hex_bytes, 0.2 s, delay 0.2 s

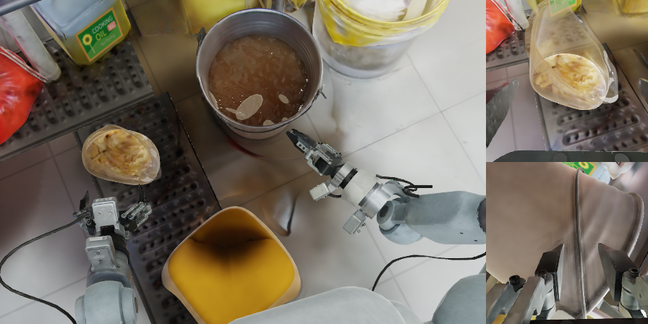R 109 1252 397, -75 3 66, -40 -81 -42, 33. L -260 1192 264, -12 55 83, 99 1 14, 101. Camera 1437, 0 97 26, 100 0 0

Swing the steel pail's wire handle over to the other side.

7DE7F483A8077F8806AB0800800800800800800000
